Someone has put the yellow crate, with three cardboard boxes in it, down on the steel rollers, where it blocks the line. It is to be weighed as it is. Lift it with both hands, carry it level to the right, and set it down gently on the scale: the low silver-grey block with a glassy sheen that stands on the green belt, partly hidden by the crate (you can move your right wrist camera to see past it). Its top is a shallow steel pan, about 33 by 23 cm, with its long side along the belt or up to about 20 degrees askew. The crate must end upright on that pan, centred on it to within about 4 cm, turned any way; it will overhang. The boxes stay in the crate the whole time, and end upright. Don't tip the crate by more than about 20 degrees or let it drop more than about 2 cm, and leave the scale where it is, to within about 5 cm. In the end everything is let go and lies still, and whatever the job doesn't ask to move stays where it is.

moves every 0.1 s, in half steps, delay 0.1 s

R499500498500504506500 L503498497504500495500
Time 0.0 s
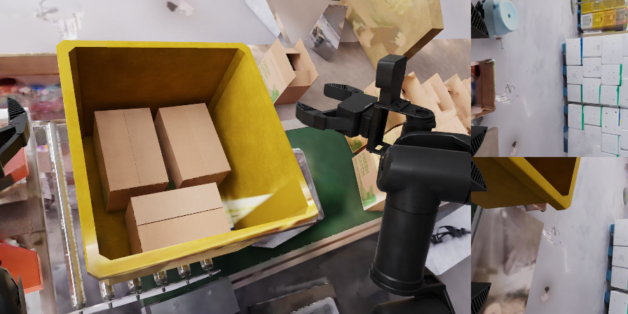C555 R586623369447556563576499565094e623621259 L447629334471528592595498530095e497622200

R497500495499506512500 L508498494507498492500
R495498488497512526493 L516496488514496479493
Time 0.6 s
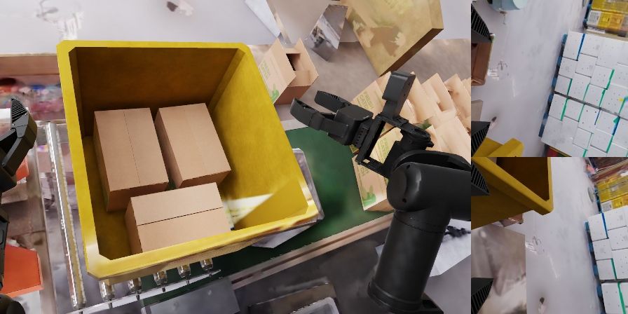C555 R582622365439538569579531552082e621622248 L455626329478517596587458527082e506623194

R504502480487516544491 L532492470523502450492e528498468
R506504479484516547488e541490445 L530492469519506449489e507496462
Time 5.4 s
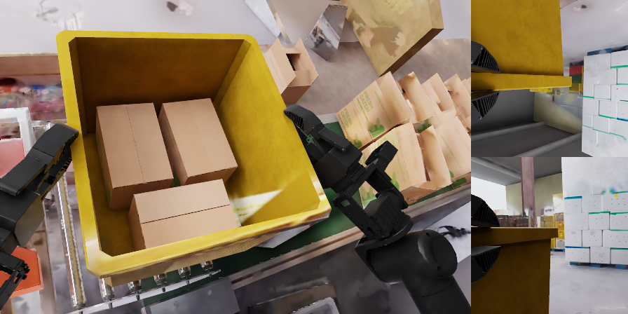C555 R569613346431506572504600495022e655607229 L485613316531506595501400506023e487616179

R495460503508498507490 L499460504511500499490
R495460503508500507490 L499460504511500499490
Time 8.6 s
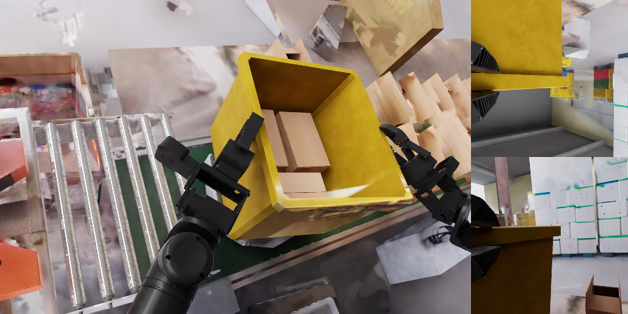C555 R652641373438508578501600491023e674591262 L564636355541507591501400507022e506621221

R507488506508502507490 L516510488
R510494503507502504490 L518514487
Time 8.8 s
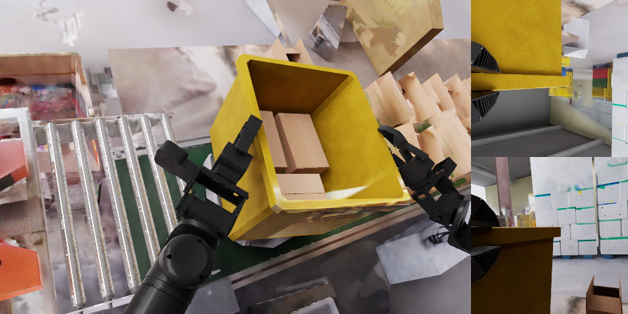C555 R652641373438504578499600494022e673592263 L564636355541505591501400505023e504620222

R508498502 L517518486
R510500501 L519520485e484496506
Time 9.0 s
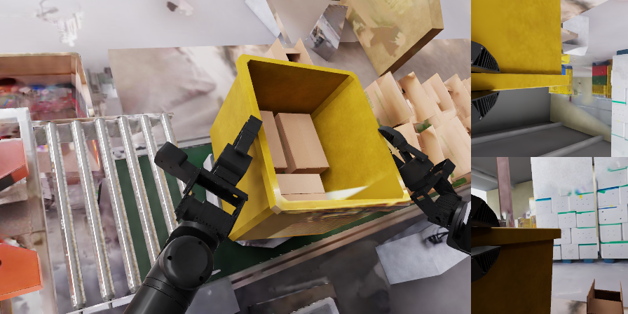C555 R652641373437503578498600495022e672592263 L564637355540504592500400504023e503620222

R510500503 L518518487e483496508
R510498503 L520516487498506506490
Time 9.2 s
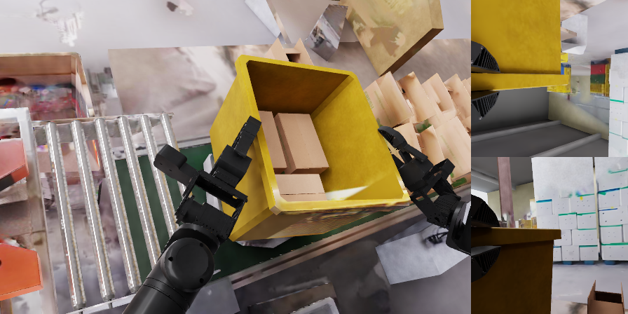C555 R652641373437502578498600495022e672592264 L564637355540503592500400504023e503620222

R510498503 L520516487496504505490
R510498503 L520516487497504503490
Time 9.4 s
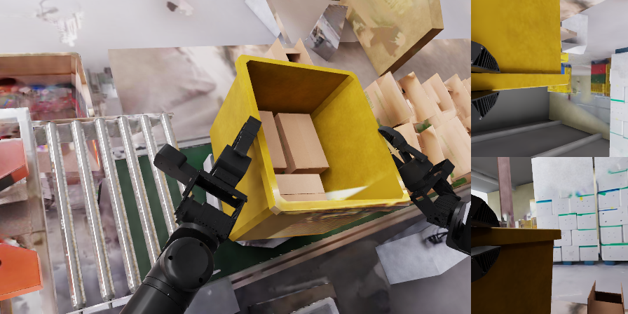C555 R651641373437502578498600495022e672592264 L564637355540504592501400504023e502620223

R512498503 L520516487497504503490
R512498503 L520516487497504503490
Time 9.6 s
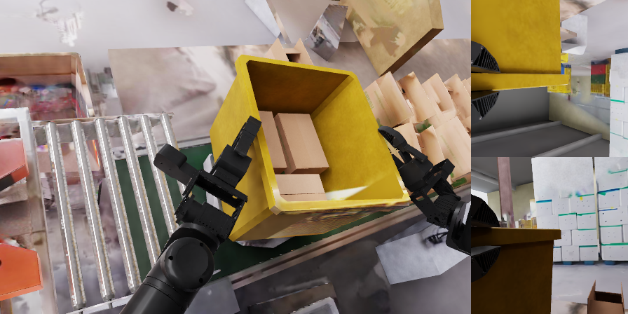C555 R651641373437502578498600495022e672592264 L564637355540504592501400504023e502620223

R510498503 L520516487497504503490
R510498503 L520516487497504503490
R512498503500504500540 L518520487497504503540
R512498501500504500540 L518526487497504503540
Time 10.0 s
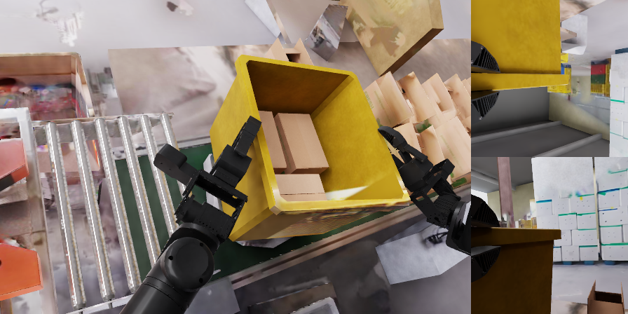C555 R652641373438503579498600495026e672592263 L564637355540504592501400504027e502620223

R510498501502502501540 L519526485497504503540
R506500500500500500540 L516538482492504506540e484496504
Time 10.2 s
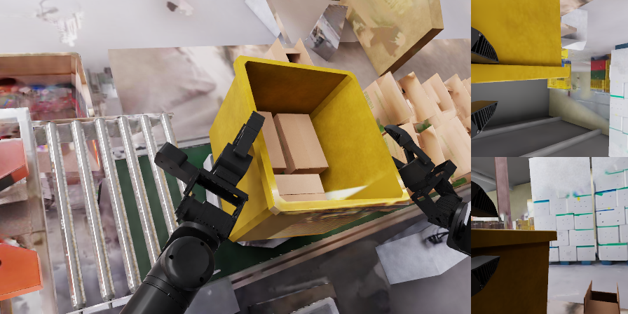C555 R653641373439502579498600496058e672592263 L564634355540501592500400501059e502620223

R509502496500502500536 L509542476492504506536e475496499
R514498496500504500525 L503536476494504507525
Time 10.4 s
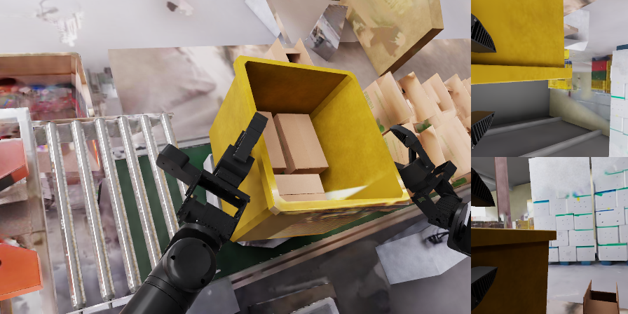C555 R654641373439502579498600496081e672592263 L566635354542501591499400501082e500619223

R531500488500508500513 L484536468494502507512
R540498483500510500500 L473538457492500506500
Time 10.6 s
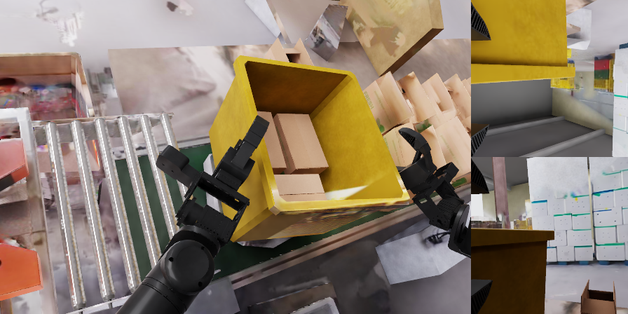C555 R657641372441502581498600496094e673592261 L564634352542500591500400500095e497619222

R550500479500514500500 L467544449492500506500
R552498478500514500500 L468540445492500506500e456500456
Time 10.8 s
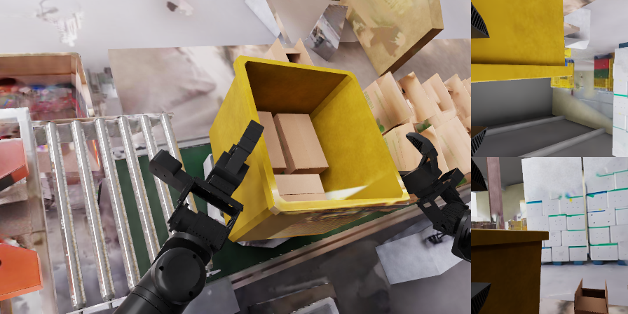C555 R662641370445502584498600496095e674591258 L561634348542500591500400500095e494620218

R543500481500510500500 L472540452492500506500e461498464
R535498487500508500500 L483536460492502506500
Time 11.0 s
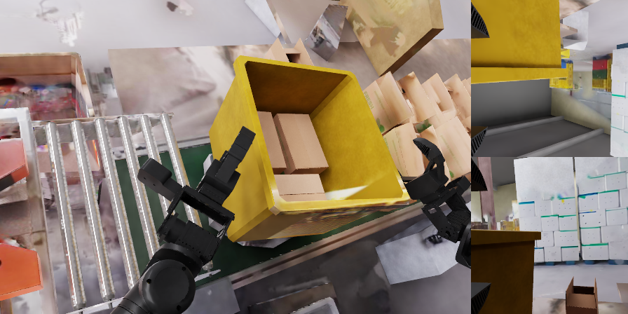C555 R666641368448502585498600496095e674591256 L557635344541501591500400501095e490619215

R523498492500506500500 L489536472493502504500
R514502494 L493540479492500506500
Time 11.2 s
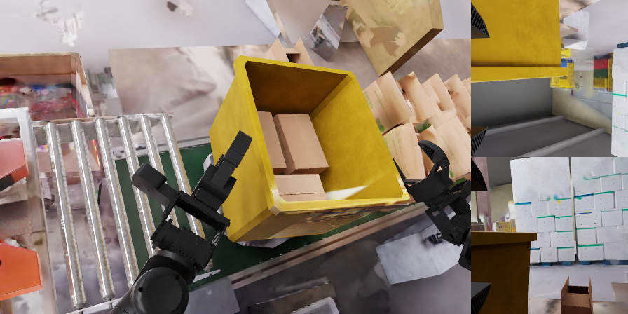C555 R669641367450502587497600496095e675591255 L556634342542500591500400500095e488619213

R505500497 L498538485492500506500
L499540487492500506500
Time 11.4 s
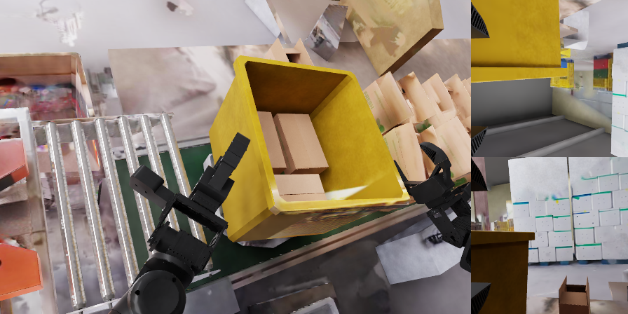C555 R669641367450502587497600496095e675591254 L556634341542500591500400500095e487619213

L499540489490500505500
L501540490490500505500
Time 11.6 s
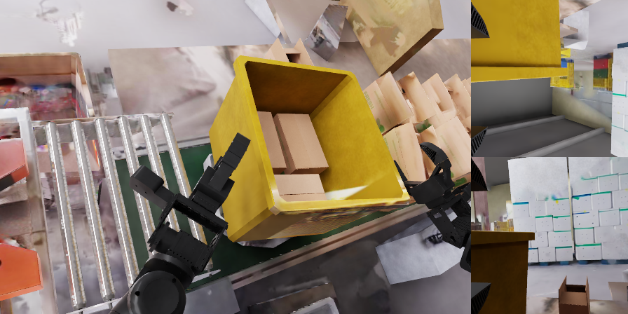C555 R669641367450502587497600496095e675591254 L556634341542500591500400501095e487619213

L501540490492500506500
L501540490492500506500
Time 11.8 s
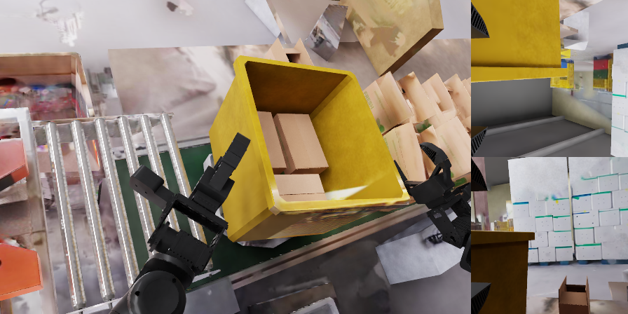C555 R669641366451502587497600496095e675591254 L556634341542501591500400501095e487619213

L501540490492500506500
L501540490492502506500
L501540488492502506500
L499540489492500506500
L499540489492500506500
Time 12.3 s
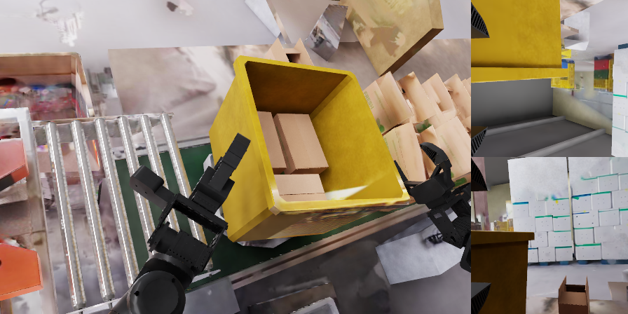C555 R669641366451502587497600496095e675591254 L555635341542501591500400501095e487619212

L501540490492500506500
L501538490492500506500
L499538489492500506500
L499540489492500506500
L501540490492500506500
L501540490492500506500
L501540490492500506500
L501538490492500506500
L501538490492500506500
L500528492494500505500
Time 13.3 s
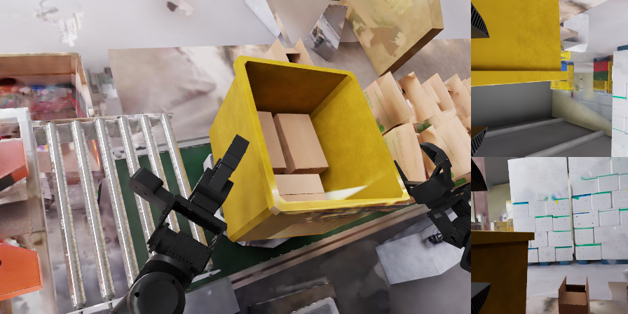C555 R669641366451502587497600496095e675591254 L555636341542502591500400502095e487619212

L500526494494500505500
L500526492495500503500
L500526492495500503500
L500526492494502505500
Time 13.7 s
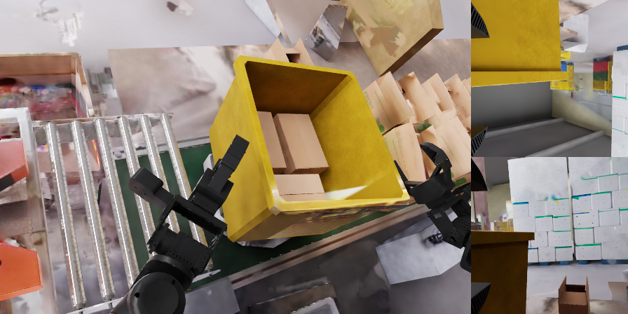C555 R669641366451502587497600496095e675591254 L555636341542502591500400502095e487619212

L500526494494502505500
L500526494495500503500
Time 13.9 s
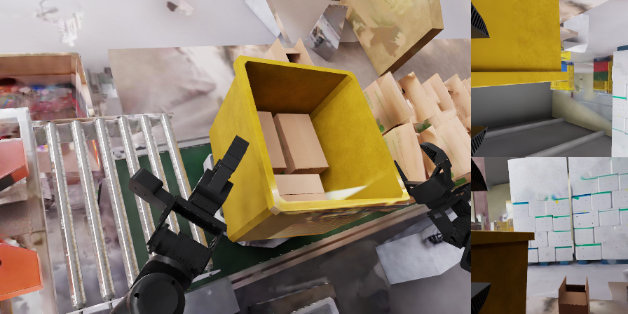C555 R669641366451502587497600496095e675591254 L555636341542502591501400502095e487619212

L502524494495500503500
L502524494495500503500
L502524494494500505500
L502524494494500505500
L502524494495500503500
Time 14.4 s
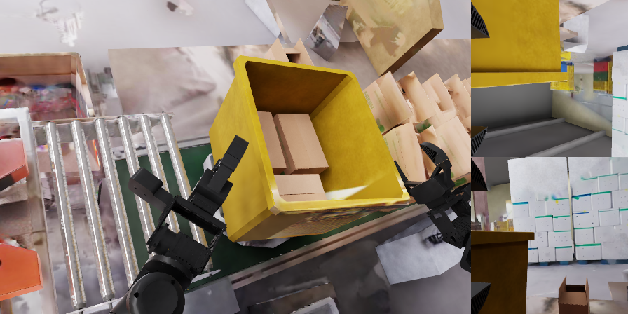C555 R669641366451502587497600496095e675591254 L555636341542502591501400502095e487619212

L502524492
L500524492495500503500
L500524494494500505500
L500524494494500505500
L502524494
